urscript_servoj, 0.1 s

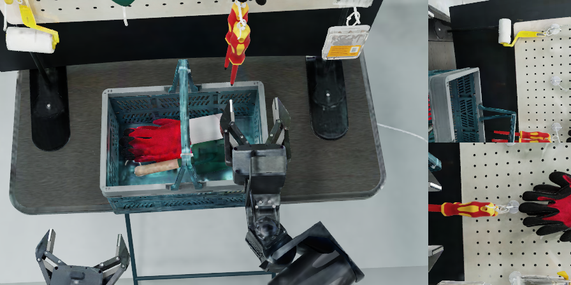R joints -3 -10 33 -102 -11 8 -34, 543 -73 303, 100 1 -1, 1 -100 -1, 64. L joints 28 2 0 -95 -2 -22 -4, 397 206 172, 99 -11 -4, -11 -99 -6, 107. Camera 142 7 1190, 36 -2 -93, -5 -100 0
servoj([-0.0593, -0.1755, 0.5699, -1.7817, -0.1887, 0.1398, -0.5883]) # right
rq_move(103) # right
servoj([0.4953, 0.0369, -0.0025, -1.6638, -0.0347, -0.3772, -0.0709]) # left
rq_move(0) # left

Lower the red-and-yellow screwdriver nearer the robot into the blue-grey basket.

servoj([-0.1267, -0.1531, 0.5855, -1.7211, -0.1914, 0.1443, -0.5898]) # right
rq_move(106) # right
